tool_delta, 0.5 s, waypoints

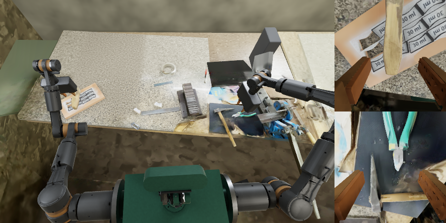R 419 902 525, -3 100 1, 20 1 -98, 50. L -567 880 594, -1 99 12, 100 -1 10, 44. Camera 996, 0 88 48, 100 0 0

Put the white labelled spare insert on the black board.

R366452474504484529494 L480500461500500500501
